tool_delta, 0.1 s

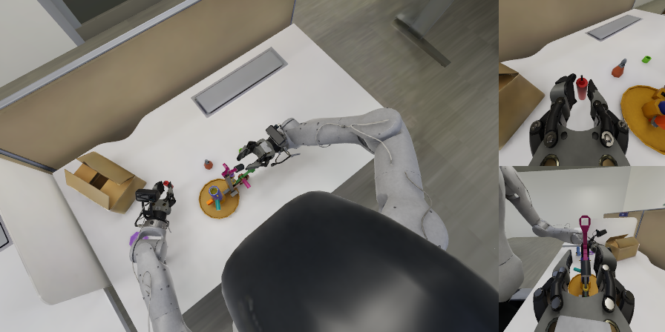R -20 743 245, -76 -31 -57, -60 2 80, 42. L -316 895 205, 4 26 97, 100 1 -4, 19. Camera 1007, 0 95 30, 100 0 0

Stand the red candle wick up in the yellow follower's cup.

R504490487494496497501 L528515485495501502483
